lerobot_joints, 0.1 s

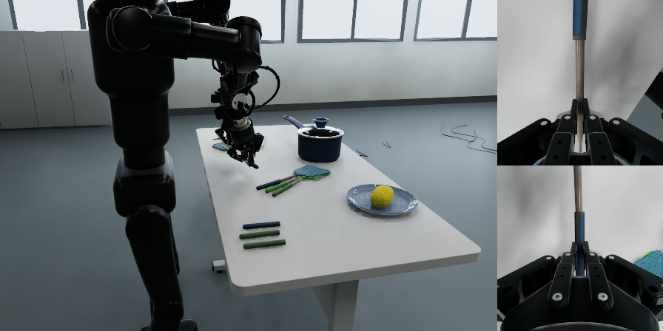R joints 82 1 -25 85 -125 30 -1, 323 35 52, 26 37 -89, 88 28 38, 12. L joints -100 1 46 -88 -117 36 -5, 283 154 56, -2 7 -100, -94 -35 0, 9. Camera 69 -1220 509, 18 92 -35, 98 -19 0
{"right_j1.pos": 82.0, "right_j2.pos": 0.8, "right_j3.pos": -24.8, "right_j4.pos": 84.5, "right_j5.pos": -124.8, "right_j6.pos": 29.5, "right_j7.pos": -1.3, "right_grip.pos": 13, "left_j1.pos": -99.7, "left_j2.pos": 1.2, "left_j3.pos": 46.1, "left_j4.pos": -88.4, "left_j5.pos": -117.3, "left_j6.pos": 36.1, "left_j7.pos": -5.0, "left_grip.pos": 10}

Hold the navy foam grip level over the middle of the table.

{"right_j1.pos": 81.6, "right_j2.pos": 0.1, "right_j3.pos": -24.2, "right_j4.pos": 83.9, "right_j5.pos": -126.3, "right_j6.pos": 28.8, "right_j7.pos": 0.3, "right_grip.pos": 0, "left_j1.pos": -100.4, "left_j2.pos": -0.6, "left_j3.pos": 47.3, "left_j4.pos": -86.1, "left_j5.pos": -115.5, "left_j6.pos": 35.8, "left_j7.pos": -1.4, "left_grip.pos": 0}
